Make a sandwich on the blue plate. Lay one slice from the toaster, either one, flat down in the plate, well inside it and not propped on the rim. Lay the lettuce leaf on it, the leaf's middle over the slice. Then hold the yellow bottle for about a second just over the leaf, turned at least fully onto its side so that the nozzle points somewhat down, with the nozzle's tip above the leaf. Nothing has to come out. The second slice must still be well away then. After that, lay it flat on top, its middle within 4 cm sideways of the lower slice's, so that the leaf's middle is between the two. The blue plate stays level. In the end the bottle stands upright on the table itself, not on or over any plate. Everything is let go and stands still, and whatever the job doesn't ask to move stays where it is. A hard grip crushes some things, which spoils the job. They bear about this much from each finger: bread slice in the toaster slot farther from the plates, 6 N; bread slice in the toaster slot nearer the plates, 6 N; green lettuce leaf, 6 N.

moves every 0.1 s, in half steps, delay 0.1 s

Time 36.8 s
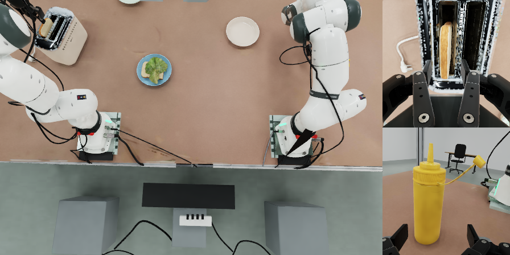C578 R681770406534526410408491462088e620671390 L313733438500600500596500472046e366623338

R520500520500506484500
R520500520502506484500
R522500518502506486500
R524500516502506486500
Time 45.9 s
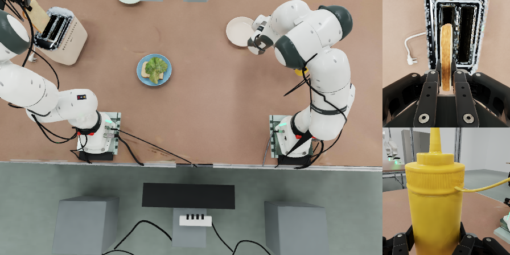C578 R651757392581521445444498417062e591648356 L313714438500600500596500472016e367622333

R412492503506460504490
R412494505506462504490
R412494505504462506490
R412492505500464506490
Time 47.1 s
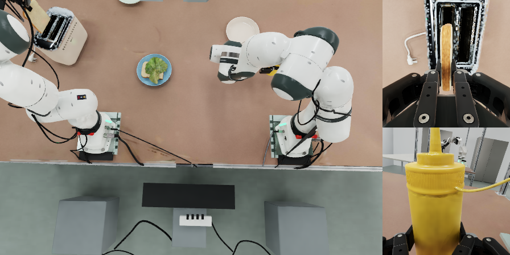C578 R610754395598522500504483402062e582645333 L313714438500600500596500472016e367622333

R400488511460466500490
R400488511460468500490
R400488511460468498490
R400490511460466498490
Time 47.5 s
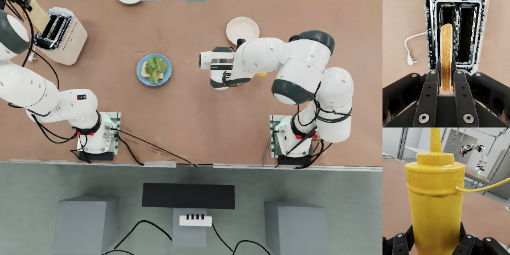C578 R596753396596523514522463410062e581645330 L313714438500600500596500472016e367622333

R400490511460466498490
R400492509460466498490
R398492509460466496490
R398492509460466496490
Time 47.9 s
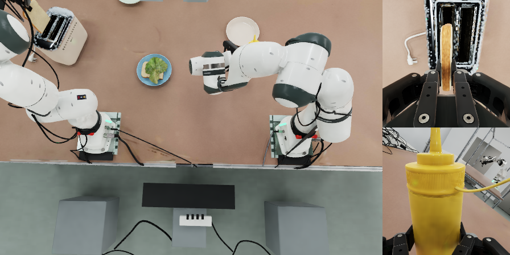C578 R581752398592527527538446425062e580646328 L313714438500600500596500472016e367622333

R398494509460466496490
R398494509460466498490
R398496511460466496490
R396500511462466494490
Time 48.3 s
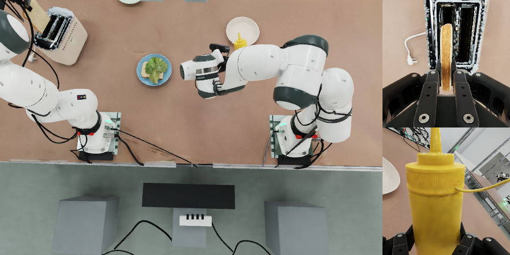C578 R567751398587532538548431446062e579646327 L313714438500600500596500472016e367622333

R394502513464466490490
R392506513464466486490
R390508515468466482490
R390510515470466478490
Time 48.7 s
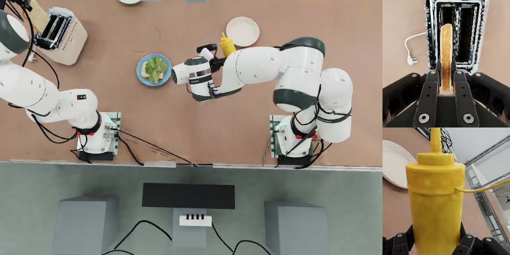C578 R553749399581535547552420470062e578647326 L313714438500600500596500472016e367622333

R392510513474466472490
R392508511476466468490
R394506509478468464490e446574504
R392504509480468462490e448576504
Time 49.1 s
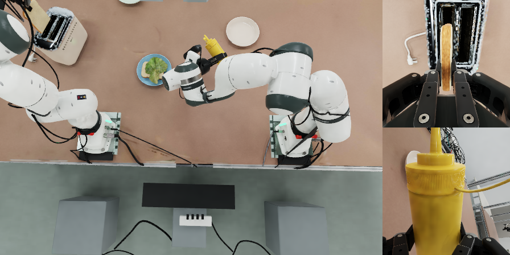C578 R538749401575533558545411492062e573653325 L313714438500600500596500472016e367622333

R394504509480468462490
R394508511478470464490
R398508513478470464490
R398506513478470464490
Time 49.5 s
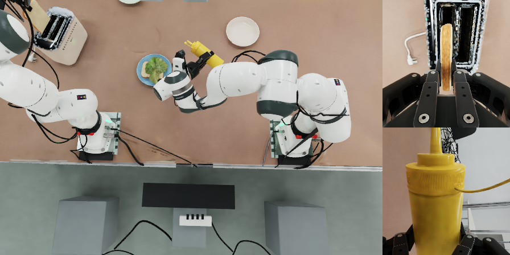C578 R523749402567525569527404509062e567661324 L313714438500600500596500472016e367622333

R398504511480470464490
R398504507480470464490
R398504507480468464490
R398506505480468464490
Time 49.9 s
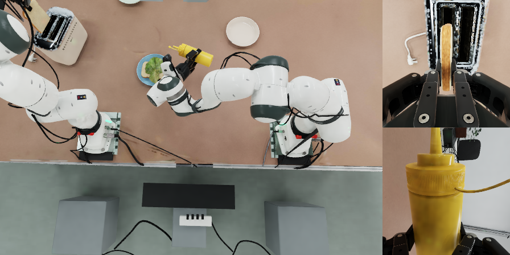C578 R509748403558521579506403522062e564668323 L313714439500600500596500472016e367622333

R396510507478468466490
R394512509478466466490
R398518511478468468490
R406522511480470470490
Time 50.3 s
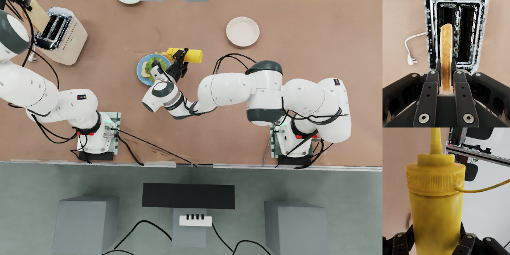C578 R494746404547519586483406530062e562673322 L313714439500600500596500472016e367622333

R430524509484480480490
R450538510488486486490
R464548510490492492490
R470552510492494494490
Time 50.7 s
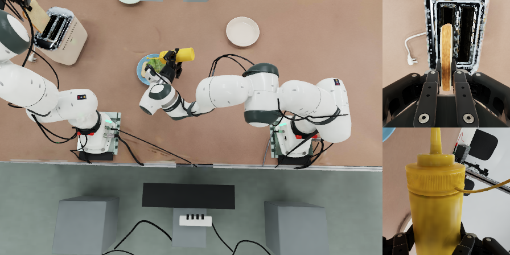C578 R485748404539520590469411533062e560677321 L313714439500600500596500472016e367622333

R474550510494496496490
R480546510494498498490
R484542510
R486538510
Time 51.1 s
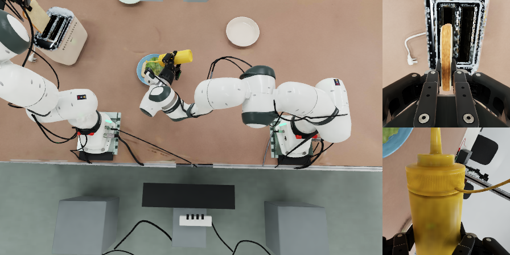C578 R483753404537520591465412533062e559680321 L313714439500600500596500472016e367622333

R488538512
R488538512
R490536510
R490532510
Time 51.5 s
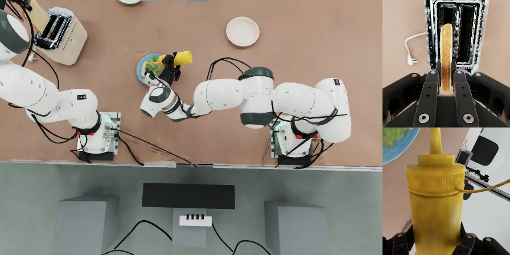C578 R483756404537520591465412533062e558683321 L313714439500600500596500472016e367622333

R490526510
R492522510
R492520510
R492520508
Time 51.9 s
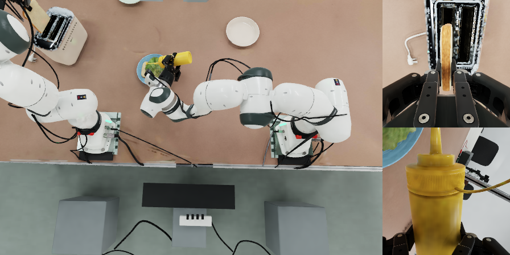C578 R482757404537520591465412533062e558684322 L313714439500600500596500472016e367622333

R494518508
R496514506
R498508502
R498504498
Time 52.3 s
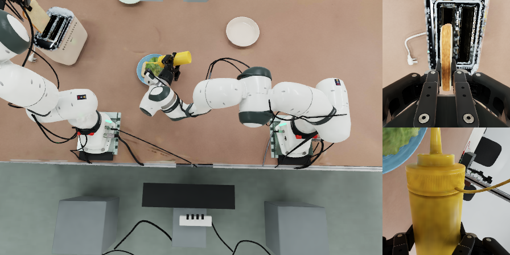C578 R482759406537522590466413535062e558686323 L313714439500600500596500472016e367622333

R500500496
R500498496
R502496496
R502496498
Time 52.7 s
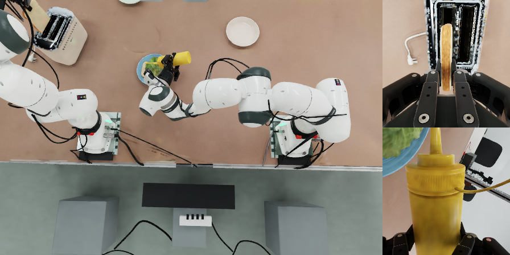C578 R481760405537522590466413536062e558687323 L313714439500600500596500472016e367622333

R504498498
R504498498
R504498498
R504498498
R504498498
R504498498
R504498498
R504498498
R504498498
R504498498
R504498498
R504498500
R504498500
R504498500
R504498500
R504498498
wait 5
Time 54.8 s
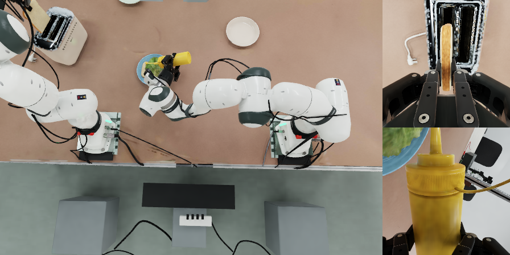C578 R482760405537522590466413536062e558686323 L313714439500600500596500472016e367622333

hold
hold
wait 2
R498482500 L518500494498500494500
R498462500 L538498488498498490500
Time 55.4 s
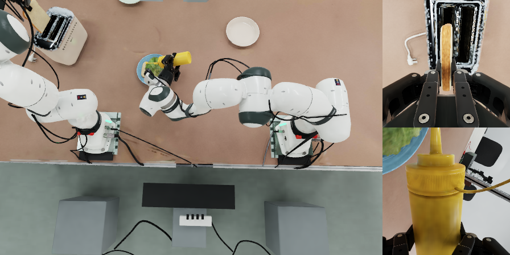C578 R482759405537522590466413536062e558685323 L313714439500600500596500472016e367622333

R504442502504500508490 L562498483498498482500
R510426502506502514490 L580494477498498478500
R520444502510504528490 L594492471496498476500
R530470500512506542490 L600490465498496476500
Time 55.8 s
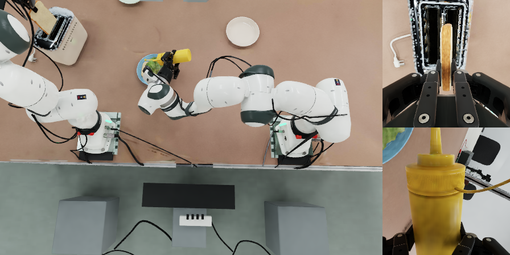C578 R482752405537522590470411535062e559681323 L321715437510599498596490474016e367622333

R534496500514508550490 L604492461498496476500
R534512502516506552490 L606494455498494476500
R532518504516506554490 L608502451498494474500
R530518504516506554490 L608508449498492474500
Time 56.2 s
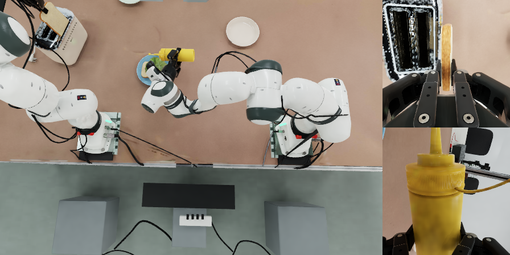C578 R487749406537524590493404528062e562672322 L334715435524597496594476476016e368621331

R528514504516506556490 L606514449496492476500
R526512502516506556490 L606520449496492476500
R524510502516506556490 L604524449496492478500
R522508502516504556490 L604528449496490478500
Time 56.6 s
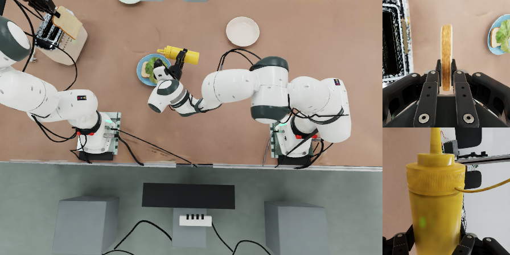C578 R493752406535526590520404520062e564666322 L348717431538592495590462478016e369621328

R522508502516504556490 L602532449496490478500
R520508504516504556490 L600536449496490478500
R520506504518504554490 L596538451496490478500
R518504506518502554490 L594542453498492480500
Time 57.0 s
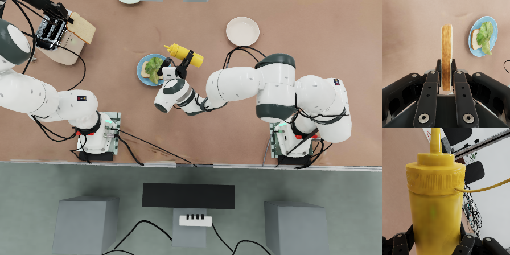C578 R498754406534528590547412510062e567661322 L362722426550586493584449482016e369621326

R514504506520502554490 L592544455498492480500
R512502506520500556490 L590546457500492482500
R512502506520500556490 L590548457500492482500
R512502506520500554490 L590548457500492482500
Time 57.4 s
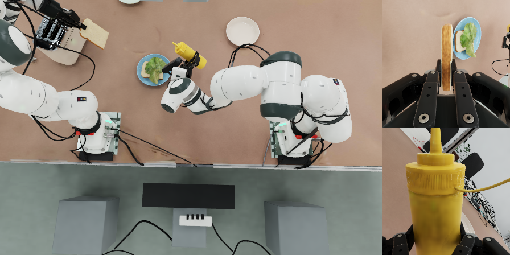C578 R503756407531529591569427499062e570657321 L374728423561579493577438486016e370621326

R512502506520500554490 L590550455500494482500
R510502506520500554490 L588550455500494482500
R510502506520500556490 L586552455498494482500
R508500506518500556490 L586556455498494482500
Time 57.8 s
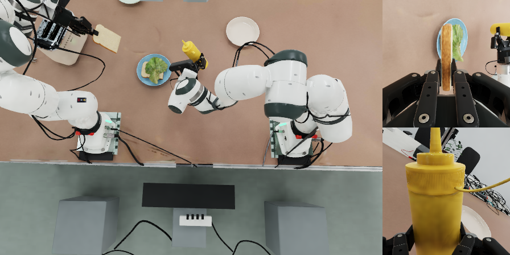C578 R509757407528528592585449489062e572654320 L387733419571570494569429489016e370621327

R508500506518500556490 L584558457496494482500
R508500504518500554490 L584564457496494482500
R506502504518500554490 L584566459494494482500
R506504504518500552490 L582568457494494482500
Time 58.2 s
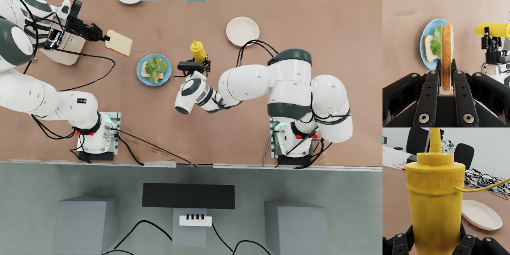C578 R514759408526527593595475481062e573652319 L400739415580560496560420491016e371621329

R498524504516496542490 L582568457494496484500
R492542504512494532490 L582570455492496484500
R482560504508492520490 L582568453492496484500
R474572506506492512490 L582568451492496484500
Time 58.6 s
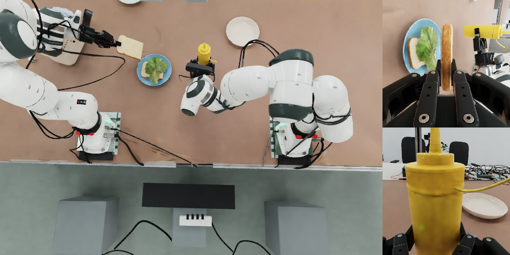C578 R518762407524526594597495477062e574652319 L412745412587549497549413494016e372622336

R468568508506492506490 L580568449492498484500
R462562510506490504490 L578566447492498484500
R456548510506490504490 L570570449492500484500
R452540510506490504490 L562574451492500486500
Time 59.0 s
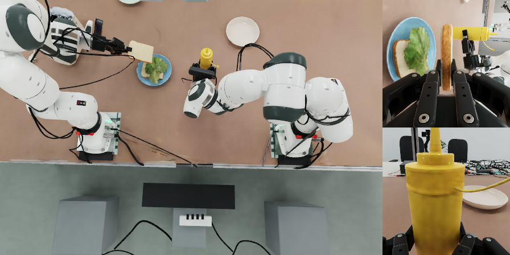C578 R521771407524526594597497476062e571655319 L424753410592540499540408496016e374625346

R452526510504490504490 L546578454492500490500
R452518510504490506490 L532580460492502494500
R454514508504492506490 L520574468492502498500
R456510508504492504490 L512570474494504500500
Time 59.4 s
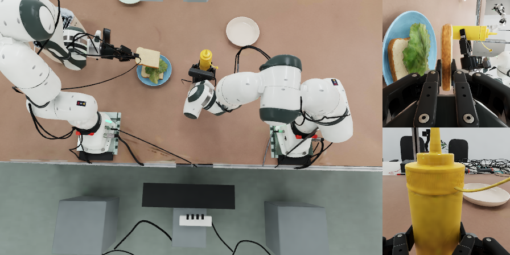C578 R520774407524525594597498476062e569658318 L430762407594534500534406497016e375630357

R456510508504492504490 L510550476494504502500
R458512508504492504490 L508532474494504502500
R464514508502492504490 L508516474494504502500
R476512506 L508508472
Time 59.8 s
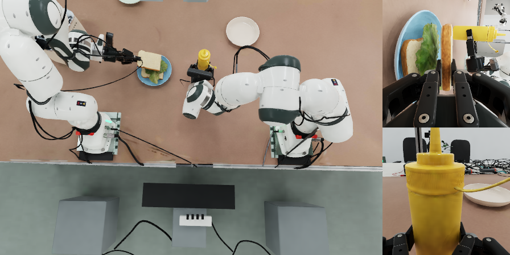C578 R517774408521525595598499478062e568659318 L430769407594534500534406498016e376634364

R488510504 L508504470
R498504504 L508506468
R502498502500500500526 L508506468496502502520
R502498500498500500526 L504506472496502502520
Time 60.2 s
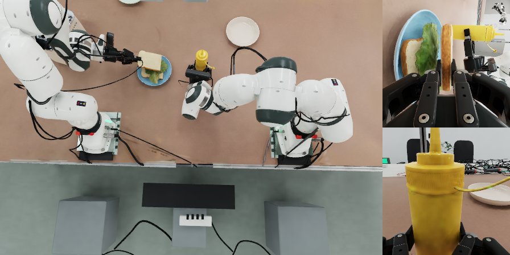C578 R514775408519524595598500480062e567661318 L431769406594533499533406498016e376634365

R504498498498500500526 L500504482498500502519
R504498498498500500522 L498500492500500502505
R504496498500500500509 L496500498
R504496498 L496498502
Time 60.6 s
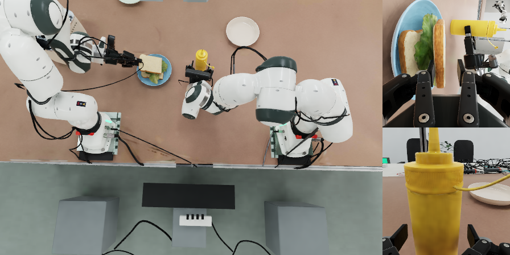C578 R514776409519524595598500480088e567661319 L432770403594533498533406500035e377634365

R504496498 L496498502
R504496498 L496498502
R504496498 L498496502
R504496498 L498496502
R504496498 L498494502
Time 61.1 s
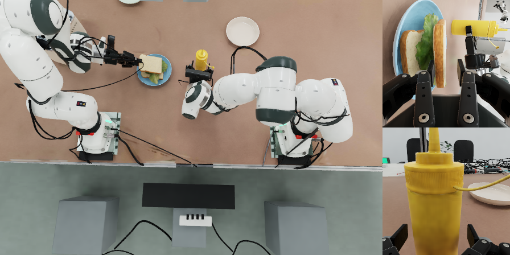C578 R514776409519524595598500480088e567661319 L432770403594534498534406499035e377634365

R504496498 L498494502
R504496498 L500496500
R504496498
R504498498 L492504498498500500528
R504498498 L484510498498500500528
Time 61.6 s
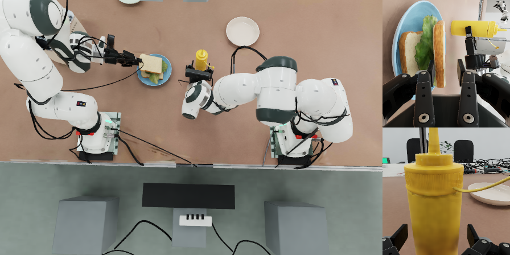C578 R514775409519524595598500480088e567661319 L432770404594534498534406499036e377634364

R498494484 L466508500498500500527
R494490470 L452504500498500500513
R490484450 L442492498
R489476434 L436482493
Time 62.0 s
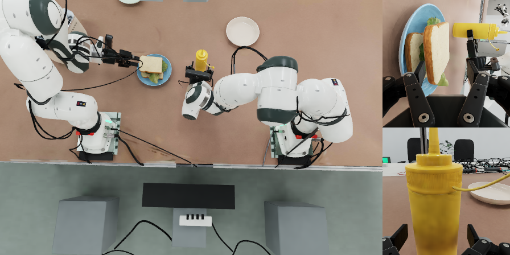C578 R514775407518525595598500481088e568660318 L428771404594535500535406499063e376633364

R491472422 L438454493498504496500
R495474420 L446432494498504494500
R502480440500508498500 L462436492496504496500
R506484450498508496500 L468434490494504496500
